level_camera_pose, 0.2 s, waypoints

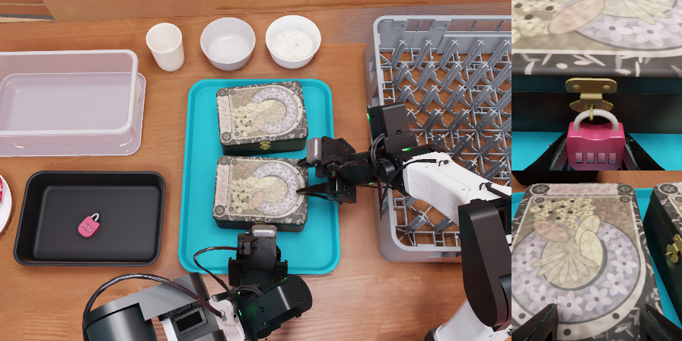R 73 825 300, -85 53 6, 7 0 100, 50. L -8 887 201, 5 49 87, 100 -1 -5, 31. Camera 911, -2 93 36, 100 2 0
R518706325415553506507500600050 L498722300505549587600499495031

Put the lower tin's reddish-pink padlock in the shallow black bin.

R521713324421561506510503599050 L498722299508555583600497493018
